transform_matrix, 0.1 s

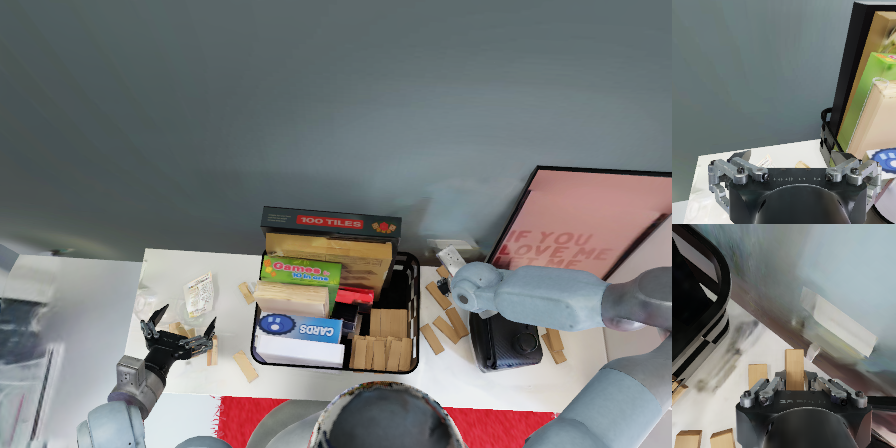R 441 -238 17, 33 -2 -94, 54 -81 21, 24. L 305 339 221, 80 -21 -56, -24 -97 1, 104. Camera 73 39 1284, 37 1 -93, 1 -100 0
right matrix: 0.773 0.540 0.332 0.441 0.580 -0.815 -0.024 -0.238 0.258 0.210 -0.943 0.017; gripper: 0.024
left matrix: 0.545 -0.245 0.802 0.305 -0.132 -0.970 -0.206 0.339 0.828 0.007 -0.561 0.221; gripper: 0.104

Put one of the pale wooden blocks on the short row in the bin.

right matrix: 0.774 0.539 0.332 0.441 0.578 -0.816 -0.022 -0.238 0.259 0.208 -0.943 0.023; gripper: 0.012
